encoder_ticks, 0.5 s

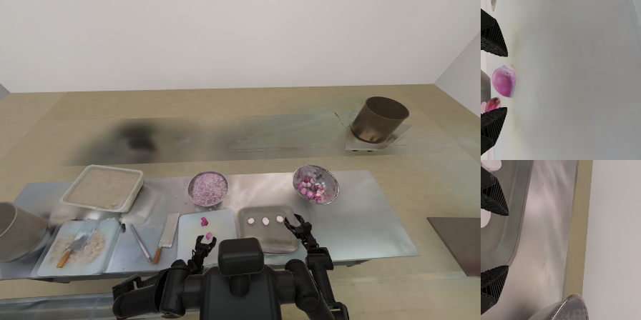R joints 31 -27 -17 -109 -26 9 20, 423 -371 116, 90 24 -37, 26 -97 0, 65. L joints 8 63 -51 -123 -127 -1 -44, 336 197 39, 76 -14 -63, 18 98 0, 66. Camera -40 3 1346, 62 -3 -78, -5 -100 1
2400,1737,1860,810,1756,2149,2277,65,2138,2768,1469,650,608,2032,1551,66

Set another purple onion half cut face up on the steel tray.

2400,1737,1860,810,1756,2149,2277,66,2138,2764,1469,651,608,2035,1551,16
